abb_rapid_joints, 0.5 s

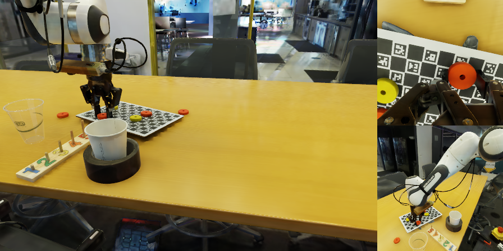R joints 0 32 17 -111 -13 138 22, 578 170 29, -8 0 -100, -4 100 0, 37. Camera -8 -364 349, 83 34 -44, 38 -93 -1
MoveAbsJ [-0.1,31.8,16.6,-111.1,-12.7,137.8,21.6], vmax, fine, tool0;
g_MoveTo 37.2;

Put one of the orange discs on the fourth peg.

MoveAbsJ [-3.2,17.5,19.9,-124.6,-9.1,138.9,19.3], vmax, fine, tool0;
g_MoveTo 0.1;
